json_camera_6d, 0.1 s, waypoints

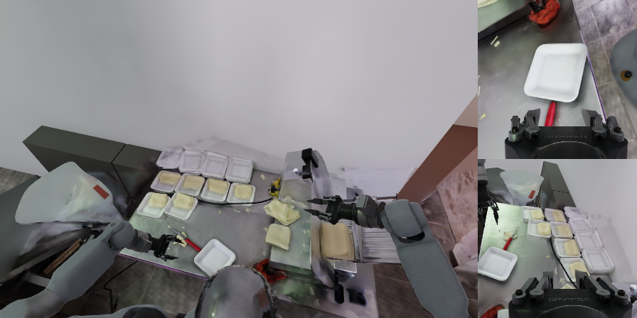R 241 163 889, -64 2 77, 42 -83 37, 30. L -259 403 1123, 60 43 68, -36 90 -25, 62. Camera 1248, 2 -66 -75
{"right": {"position": [0.241, 0.163, 0.889], "rotation": [-0.643, -0.562, -0.520, 0.424, -0.827, 0.369], "gripper": 0.030}, "left": {"position": [-0.259, 0.403, 1.123], "rotation": [0.717, 0.099, -0.690, -0.362, 0.899, -0.247], "gripper": 0.062}}

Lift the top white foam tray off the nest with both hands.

{"right": {"position": [0.191, 0.183, 0.920], "rotation": [-0.685, -0.526, -0.504, 0.370, -0.847, 0.382], "gripper": 0.016}, "left": {"position": [-0.249, 0.401, 1.131], "rotation": [0.631, 0.269, -0.728, -0.544, 0.822, -0.168], "gripper": 0.053}}
